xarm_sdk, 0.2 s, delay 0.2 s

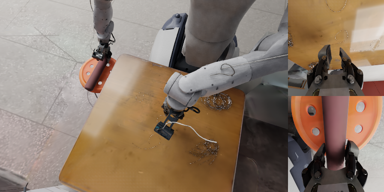R 129 -543 -219, 43 0 -90, -1 -100 0, 60. L 446 -22 61, 7 -2 -100, -23 -97 0, 25. Camera 698 -52 816, -37 -13 -92, -34 94 0
right.set_servo_cartesian([129.2, -543.1, -219.2, -180.0, -25.5, -0.6])
right.set_gripper_position(407)
left.set_servo_cartesian([445.7, -22.3, 61.3, 179.9, -3.9, -13.3])
left.set_gripper_position(165)

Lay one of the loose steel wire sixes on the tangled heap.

right.set_servo_cartesian([129.0, -543.1, -219.3, -180.1, -25.4, -0.5])
right.set_gripper_position(131)
left.set_servo_cartesian([457.1, -24.5, 21.5, 180.0, -4.1, -6.9])
left.set_gripper_position(157)
